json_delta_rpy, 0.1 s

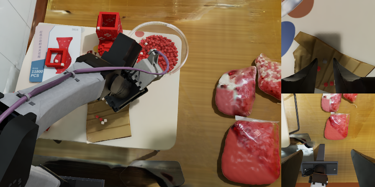R 273 -273 323, 47 0 -88, 1 -100 1, 87. L 254 100 18, 15 -20 -97, -80 -60 0, 27. Camera 50 -4 737, 30 7 -95, 8 -100 -4

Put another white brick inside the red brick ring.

{"left": {"position": {"x": 0.9, "y": 0.0, "z": -0.1}, "rotation": {"roll": -0.1, "pitch": -0.3, "yaw": -0.1}, "grip": 0.28}}
